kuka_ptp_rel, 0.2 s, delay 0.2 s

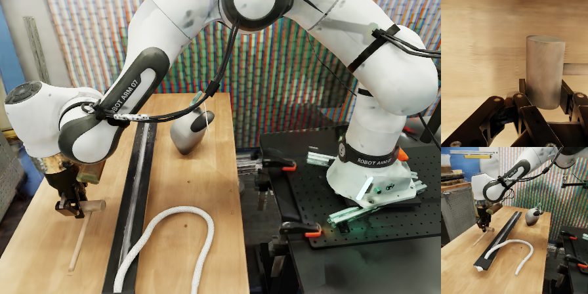R joints -17 57 28 -80 -30 128 19, 715 46 62, -2 -2 -100, -1 100 -2, 34. Camera 383 576 707, -3 -76 -65, -100 4 0

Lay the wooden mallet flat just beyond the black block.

PTP_REL {A1 0.09, A2 1.23, A3 -0.65, A4 0.65, A5 -0.20, A6 0.72, A7 -0.55}
GRIP(0.0)
